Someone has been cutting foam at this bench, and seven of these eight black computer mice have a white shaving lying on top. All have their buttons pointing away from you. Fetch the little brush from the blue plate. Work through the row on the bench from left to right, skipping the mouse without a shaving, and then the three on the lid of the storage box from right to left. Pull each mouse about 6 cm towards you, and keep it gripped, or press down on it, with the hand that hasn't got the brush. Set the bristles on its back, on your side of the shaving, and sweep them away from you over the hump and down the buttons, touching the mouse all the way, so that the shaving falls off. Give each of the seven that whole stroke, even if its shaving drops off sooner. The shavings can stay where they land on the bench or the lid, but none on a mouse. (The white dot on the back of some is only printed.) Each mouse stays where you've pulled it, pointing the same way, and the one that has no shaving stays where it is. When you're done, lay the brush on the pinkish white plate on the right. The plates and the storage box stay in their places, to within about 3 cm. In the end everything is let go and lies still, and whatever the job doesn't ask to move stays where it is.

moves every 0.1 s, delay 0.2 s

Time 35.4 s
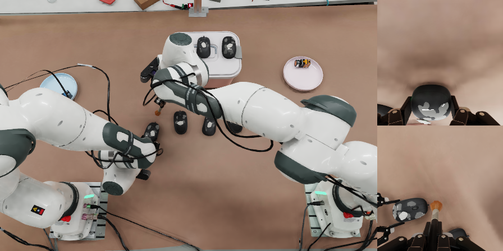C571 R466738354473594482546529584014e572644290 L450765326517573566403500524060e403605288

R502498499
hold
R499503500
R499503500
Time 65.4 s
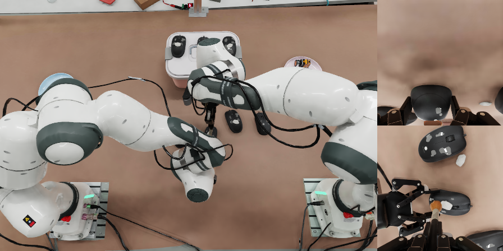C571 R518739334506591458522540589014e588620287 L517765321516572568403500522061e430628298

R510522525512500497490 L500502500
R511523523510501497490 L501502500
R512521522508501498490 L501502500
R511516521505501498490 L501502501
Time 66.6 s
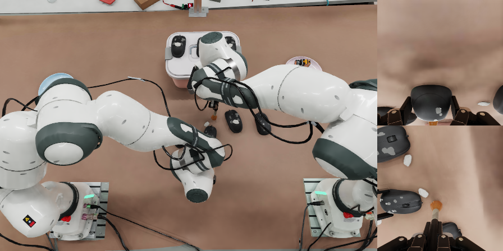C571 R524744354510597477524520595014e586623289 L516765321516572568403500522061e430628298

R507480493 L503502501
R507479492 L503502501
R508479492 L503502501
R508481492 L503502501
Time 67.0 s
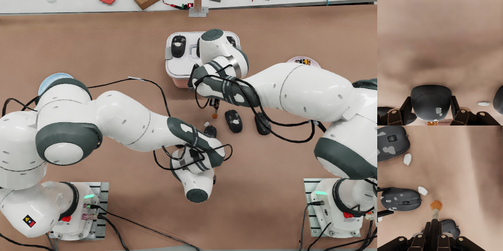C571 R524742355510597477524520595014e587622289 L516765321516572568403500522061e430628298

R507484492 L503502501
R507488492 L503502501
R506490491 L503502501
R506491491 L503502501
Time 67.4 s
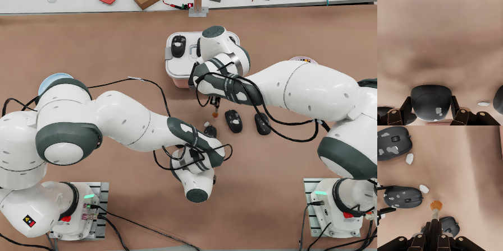C571 R524739355510597477524521595014e588621289 L516765321516572568403500522061e430628298

R506491491 L503502501
R506491492 L503502501
R505493493 L503502501
R504496495 L503502501
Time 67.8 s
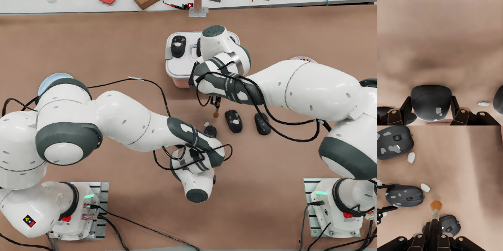C571 R525738354510596476524522595014e589620289 L516765321516572568403500522061e430628298

R502499497 L503502501
R500502498 L503502501
R498503500 L503502501
R498503501 L503502501
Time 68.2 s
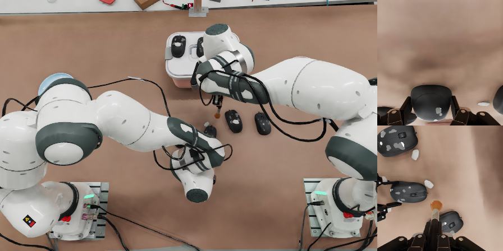C571 R527736352510596474524523594014e591618288 L516765321516572568403500522061e430628298

R498502503 L503502501
R498502504 L503502501
R498502504 L503502501
R498502504 L503502501
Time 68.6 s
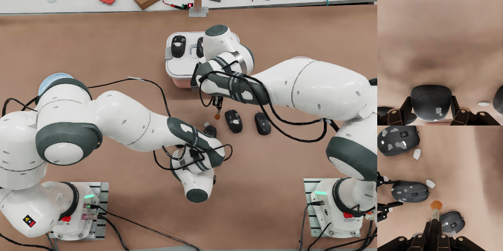C571 R527736352510596474523523594014e591618288 L516765321516572568403500522061e430628298

R498502504 L503502501
R498502503 L503502501
R498502502 L503502501
R498502502 L503502501
R498502501 L503502501
R499502502 L503502501
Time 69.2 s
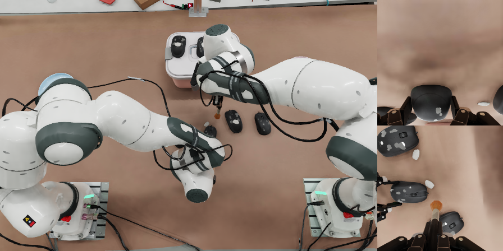C571 R526736352509596475523523595014e591618288 L516765321516572568403500522061e430628298

R499501502 L503502501
R502499502 L503502501499501500525
R504497502500499500490 L503502501499501500525
R508493503500497501490 L503495501499501500525
R512489503500496501490 L505486501500501500520
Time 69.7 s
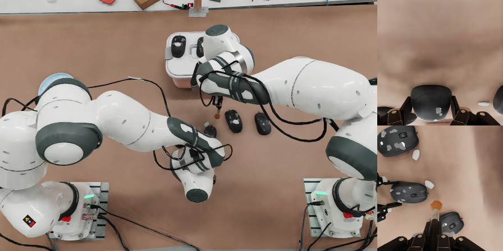C571 R526737353509596475523523595014e591618289 L516765321515572568402500522066e430628298

R519485504500495501490 L513467502501500498508
R525480503499495502490 L518451502
R533479501499493503490 L526444507503497497500
R540480498498492503490 L532445512504494497500
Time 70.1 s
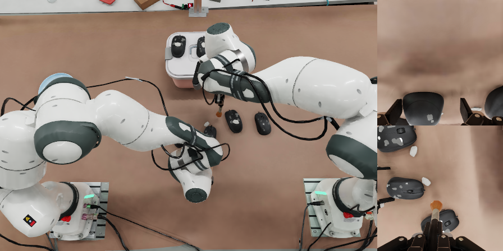C571 R529736356510597476518522596014e592618289 L513765319512575566402498520086e428627298

R544485496497492503490 L543456519504489498500
R544489495497492503490 L555469523504485498500
R533492493498494503490 L551481519503489498500
R529495492499495503490 L557492519502487498500
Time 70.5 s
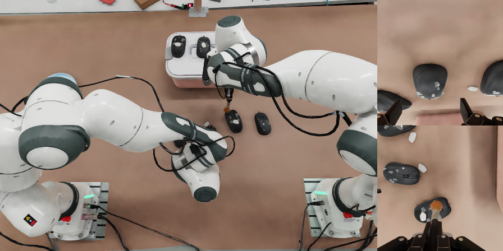C571 R540732359511596476509523597014e597615289 L517753323505573568400498509086e428624295

R527497492499495503490 L558500520501484498500
R522497492499496503490 L552500520502486498500
R521497493499496503490 L555500521502486499500
R520497493499497502490 L552499520502487499500
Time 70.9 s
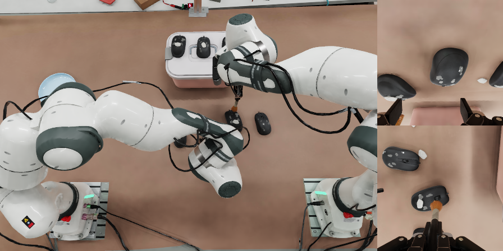C571 R546733360511596476504524597014e600612289 L527751326495573568400499494086e434631295

R519497493499497502490 L550496520502487499500
R517496493499498502490 L548495519502489499500
R514496493 L543494517503491499500
R513495493 L538494516503493499500
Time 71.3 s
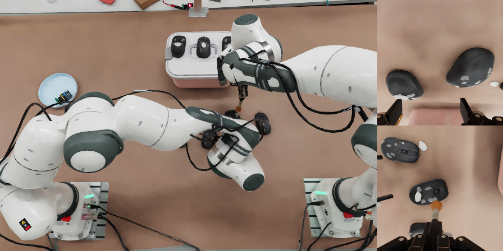C571 R551734360511596476500525597014e601612289 L535753330486574566402498481086e441641295

R511495492500499502490 L534493514503494498500
R510495492 L530492513503495498500
R510494492 L528491512503495499500
R510494492499499502490 L527490512503496499500
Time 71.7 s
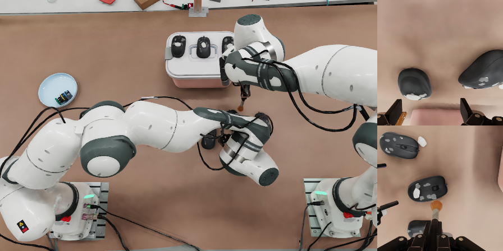C571 R552735361511596476499524597014e602611290 L541754332482574565403498475086e446649293

R510494492 L527490512503496499500
R510494492 L525491511503497499500
R508494492 L521491510503498499500
R507494491 L518491508504499499500
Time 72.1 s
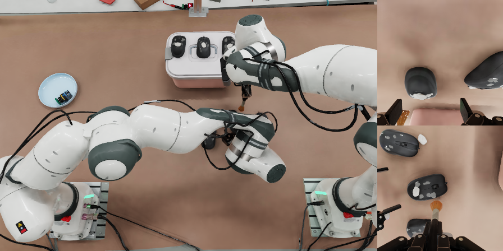C571 R554735361512596476498525597014e602611290 L544754334480574564404498472086e448653292

R506493491 L516490508504499499500
R506493491 L515489508504500499500
R505493492 L515488508504500499500
R504495494 L514488507504500498500
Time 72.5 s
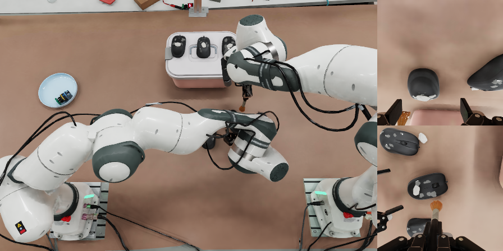C571 R554735360511596475498525597014e603610289 L545754334479574564404498471086e450656290

R502497496 L513488508503499498500
L510489509502499497500
R499502500 L507491509
R498503501 L504495508
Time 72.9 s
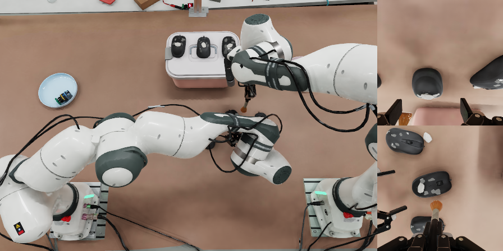C571 R556733359509596475498525597014e606609288 L547753334479572566404498471086e451657289

R498502502 L501498505
R499502503
R500502504
R500502504
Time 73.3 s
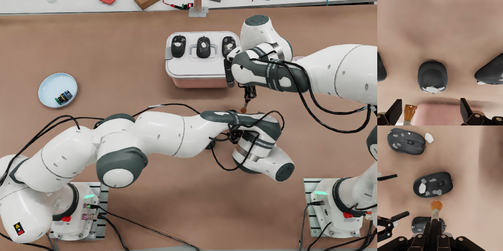C571 R555733358509596475497525597014e606608288 L548751336479572566405500470086e451658288

R499502503
R499502503
R499502503
R499502503
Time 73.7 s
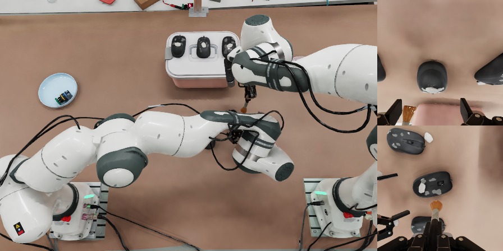C571 R556733358509596475498525597014e606608288 L548751336479572566405500470086e451658288

R498502503
R498501502 L499501498
R499500502 L499501498
hold
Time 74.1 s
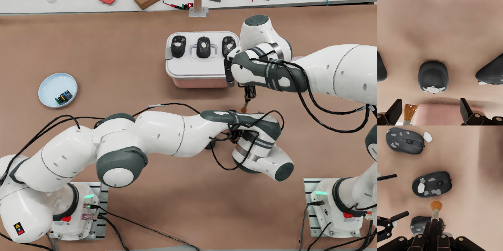C571 R556734359510596475498525597014e606609288 L549751336480572566404500471086e451658289

hold
hold
hold
R501499498
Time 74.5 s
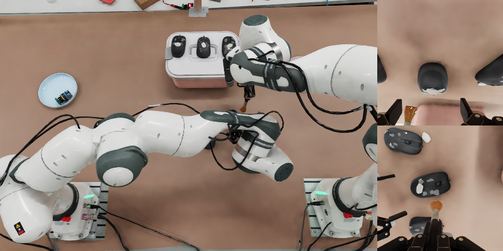C571 R555734359510596476498525597014e605609288 L548752336480572566404500471086e451658289

R501499498 L499503502
R501499498 L498509504
R501499498 L497519507
R501499498 L497528510501500500500
R501499498 L497532512
R500499498 L497533512
R500499498 L499526510
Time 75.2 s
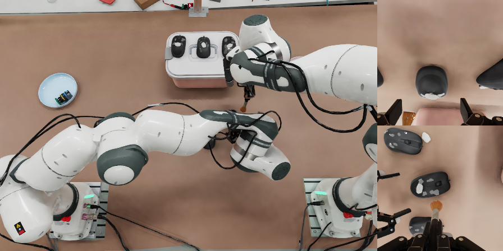C571 R555734359510596476498525597014e605609288 L547757338480572566404499472086e451659290

L501519508
L503510506
L504505505
L505502505
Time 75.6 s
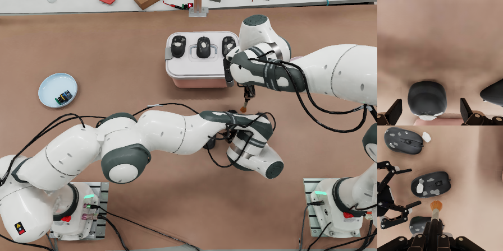C571 R555734359510596475498525597014e605609288 L546764339480572566404498473086e451663291

L505502505
L505502505
L505502505
L505502504
L504502502
L503502499501500500460
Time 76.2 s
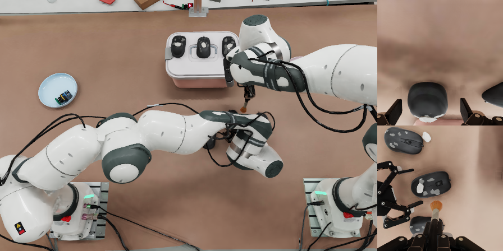C571 R555734359510596475498525597014e605609288 L546764341480572566404499472086e451663291

L502502498500500500460
L501500499500500500460
L500499500500500500460
R498498494499500500490 L498499501500500500460
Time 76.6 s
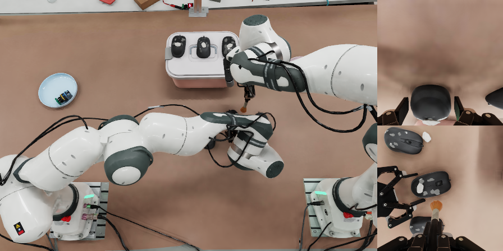C571 R555734359510596475498525597014e605609288 L547765340481572567404500472060e452665290

R495498488498500500490 L498499501500500500460
R490496477495500499490 L498499496500500500460
R485495467492500498490 L498498491
R481497459489500497490 L498498482
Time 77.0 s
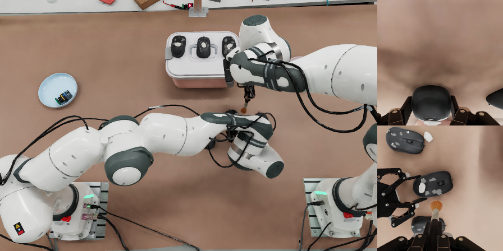C571 R555734357511596473498527596014e605609288 L547765340480572567404500472060e452665290

R478500456488500496490 L498498474
R481503465490500497490 L497498474
R482507469491500497490 L494498469
R483512471491500496490 L491499466
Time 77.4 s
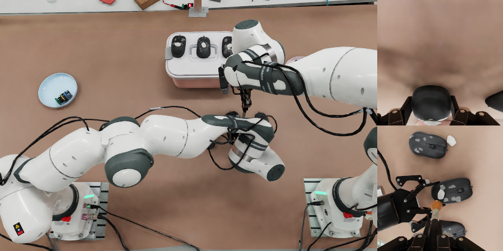C571 R550731344514591462499538592014e604609287 L549765336482571568404502472060e453665288

R484514474492500496490 L489499467
R485515477494500496490 L488500468498499502490
R492518479496500497490 L488501475497499502490
R498519479 L487502482497499502490
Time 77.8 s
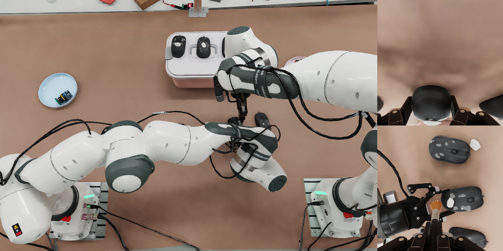C571 R547732334516587454500546589014e602610287 L550765329482570569404502473060e454665285

R502521483 L486502488497498502490
R503523485 L486502490497498502490
R501525491 L486502490497498502490
R499527494 L486502490496498502490
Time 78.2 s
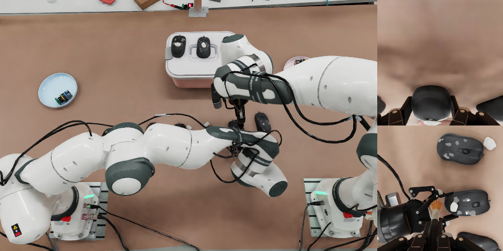C571 R548735329519586452501549587014e601611287 L550765327483570569404503473060e454665284

R497525498 L486502490496498502490
R497522500 L487502491497499502490
R496519502 L489502493498499502490
R496516503 L492501496
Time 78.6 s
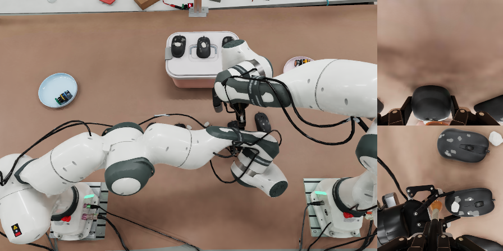C571 R548738327518585451502549587014e600611286 L549765326481571568404501472060e454664284

R495513507 L495501498
R494510511
R492509517504500502490
R491509523505500502490 L501501501
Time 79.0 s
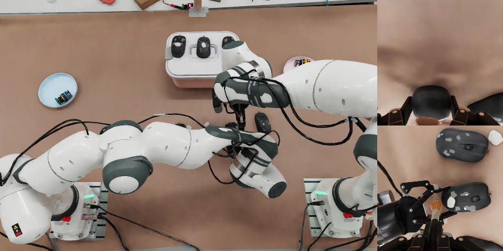C571 R548739327518585451502549587014e600611287 L547765324480572567404500471060e454662285

R491510528507500502490 L502501501
R491511531508499502490 L502501501
R491515534511499503490 L502501501
R492519535513499503490e494505505 L502501501
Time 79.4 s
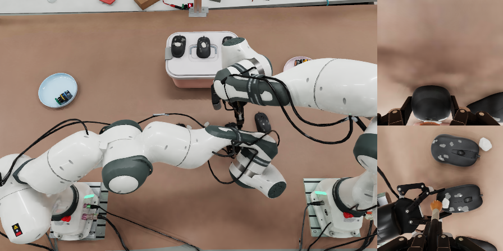C571 R546738332516588455502546589014e600611287 L546765324480572567404500471060e454662285

R493522536514498503490 L502501501
R495524535514498502490 L502501501
R496526534513498501490 L502501501
R496528532512499501490 L502501501
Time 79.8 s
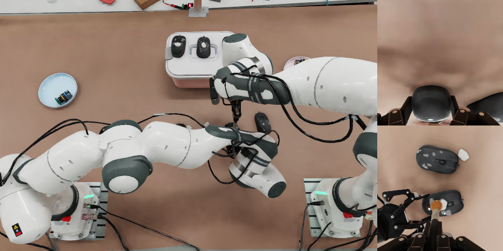C571 R542739341511593464500536593014e600612287 L546765324480572567404500471060e454662285

R496526531510499500490 L502501501
R496524531508498499490 L502501501
R496515530505498499490 L502501501
R495509531504498498490 L502501501
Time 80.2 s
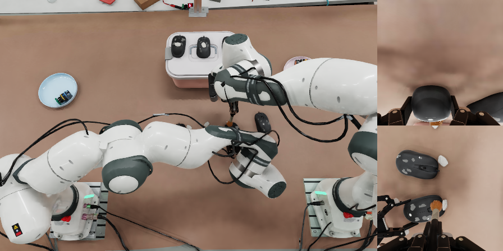C571 R541743348508596472500528596014e598613289 L546765324480572567404500471060e454662285

R499501529503497499490 L502501501
R504496524502497498490 L502501501
R508494519501496498490 L502501501
R509496515501496498490 L502501501
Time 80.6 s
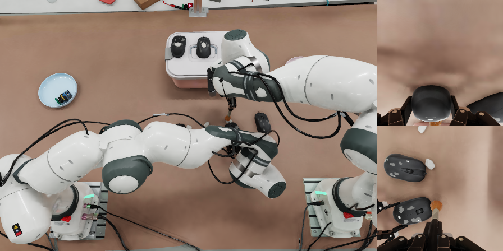C571 R539742354507596474501526597014e597615290 L546765325480572567404500471060e454662285

R508496512501496498490
R508496509501496498490
R508495507501496498490
R508494506501496498490
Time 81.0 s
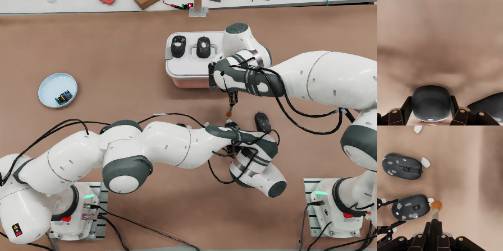C571 R541740357508596474501526597014e597615291 L547765325480572567404500471060e454662285

R509492505501496499490
R508492504501497499490
R508494503501497499490
R507497502501497499490
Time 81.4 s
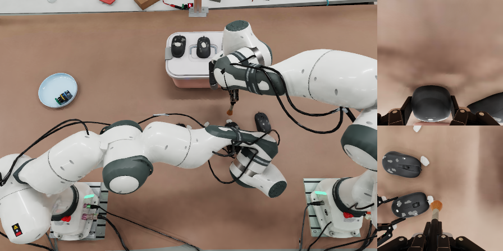C571 R541738358508596475501525597014e598614291 L547765325480572567404500471060e454663285

R506499502501496499490
R506501501501496499490
R506501501501496498490
R505501501501497499490
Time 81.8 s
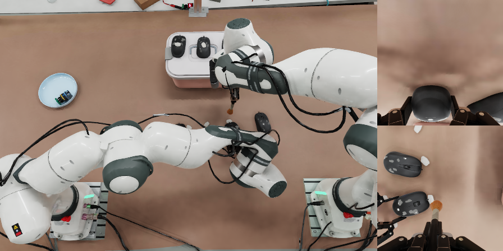C571 R542737358508596475501525597014e599614291 L547765325480572567404500471060e454663285

R504501500
R502501499
hold
hold
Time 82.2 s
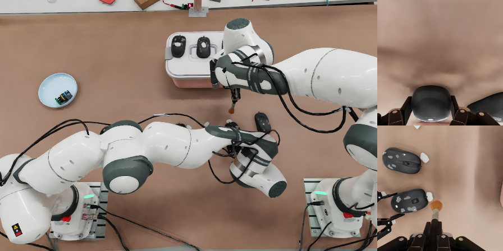C571 R543737359510596476499525597014e598614291 L547765325480572567404500471060e454663285

hold
hold
hold
hold
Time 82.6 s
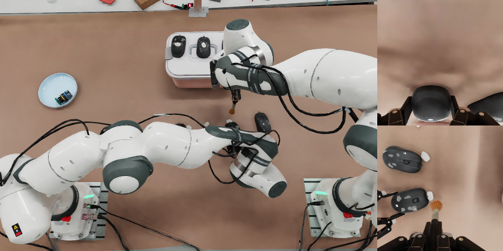C571 R543737358510596475498525597014e598614291 L547765325480572567404500471060e454663285

hold
hold
hold
hold
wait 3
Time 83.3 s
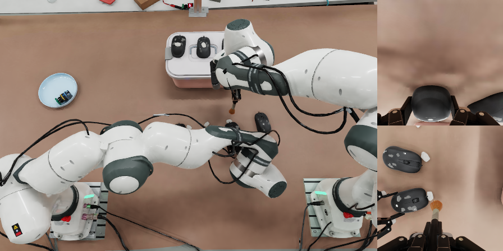C571 R543737359510597476498524597014e599614290 L547765325480572567404500471060e454663285

R500493501 L500501500499500499526
R500486501 L500501500499500499526
R500470501501501501490 L500493499499500499526
R501457500501501501490 L500483499500500500522
